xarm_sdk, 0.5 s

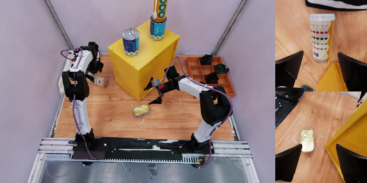R 266 -28 145, -25 93 -27, 93 31 19, 88. L 452 331 100, 13 31 -94, 93 -38 0, 88. Camera -176 7 939, 51 3 -86, 2 -100 -2
right.set_servo_cartesian([266.3, -28.1, 144.7, 144.5, -70.5, 142.5])
right.set_gripper_position(842)
left.set_servo_cartesian([451.7, 330.6, 99.9, -179.9, -19.8, 67.8])
left.set_gripper_position(846)

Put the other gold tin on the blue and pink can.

right.set_servo_cartesian([242.9, -14.1, 100.1, 159.8, -73.3, 132.8])
right.set_gripper_position(847)
left.set_servo_cartesian([451.7, 330.6, 99.9, -180.0, -19.8, 67.9])
left.set_gripper_position(850)
